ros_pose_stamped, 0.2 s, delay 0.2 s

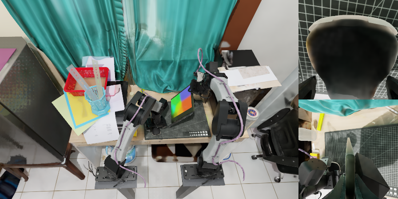R 413 -197 293, 40 38 -83, 0 -91 -41, 8. L 303 3 27, -11 -1 -99, 18 -98 -1, 80. Camera -198 49 1098, 57 -1 -82, -3 -100 -1
right_pose: {position: {x: 0.4126, y: -0.1969, z: 0.2927}, orientation: {x: -0.956, y: 0.044, z: -0.201, w: 0.207}}
right_gripper: {position: 0.0075}
left_pose: {position: {x: 0.3032, y: 0.0025, z: 0.0268}, orientation: {x: 0.994, y: 0.091, z: -0.054, w: 0.002}}
left_gripper: {position: 0.0805}

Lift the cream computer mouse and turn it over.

right_pose: {position: {x: 0.4127, y: -0.1970, z: 0.2928}, orientation: {x: -0.957, y: 0.044, z: -0.201, w: 0.206}}
right_gripper: {position: 0.0005}
left_pose: {position: {x: 0.2980, y: 0.0010, z: 0.0162}, orientation: {x: 0.995, y: 0.090, z: -0.050, w: 0.001}}
left_gripper: {position: 0.0797}
